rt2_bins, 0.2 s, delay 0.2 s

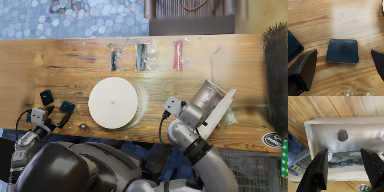R 238 -185 68, -2 -7 -100, 98 -22 -1, 49. L 67 305 41, 76 6 -65, 9 -100 1, 80. Camera 221 -146 708, 5 22 -97, 39 -90 -19

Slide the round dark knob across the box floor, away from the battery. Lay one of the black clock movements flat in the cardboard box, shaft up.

0 128 127 122 123 128 128 102 130 128 124 129 129 125 0
